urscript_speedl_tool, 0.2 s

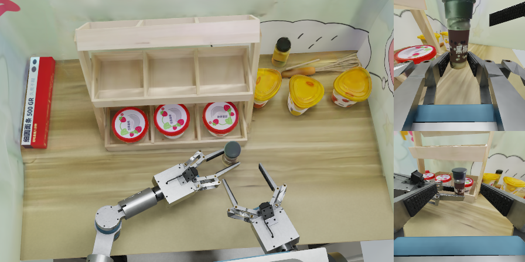R 110 1117 275, -39 28 88, 92 0 40, 91. L 88 1180 329, 84 25 48, 50 -1 -87, 41. Camera 1277, 0 95 32, 100 0 0

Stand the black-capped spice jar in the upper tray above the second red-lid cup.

speedl(in_tool([0.012, -0.006, 0.024, 0.00, 0.00, 0.00]), a=5) # right
rq_move(16) # right
speedl(in_tool([0.000, 0.004, 0.001, 0.00, 0.00, 0.00]), a=5) # left
rq_move(159) # left
